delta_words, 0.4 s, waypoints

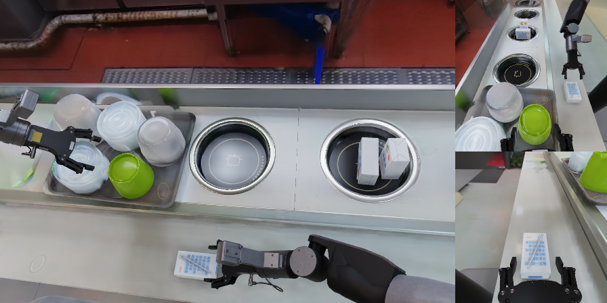R -178 882 174, -88 46 11, 13 0 99, 69. L -433 684 399, 73 68 -3, -5 1 -100, 69. Camera 961, -14 87 48, 99 16 0

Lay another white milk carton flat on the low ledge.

R right 83 up 138 near 10 tipnear 3 tipright 24 open 1 L right 0 tipaway 0 open 1
